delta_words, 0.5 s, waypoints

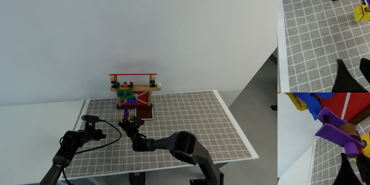R -88 784 463, -38 37 85, 71 70 1, 16. L -229 725 354, 10 86 51, 98 -1 -18, 32. Camera 889, 0 75 67, 100 0 0

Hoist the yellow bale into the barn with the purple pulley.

R left 3 down 6 away 15 tipaway 0 close 16 L right 0 close 1
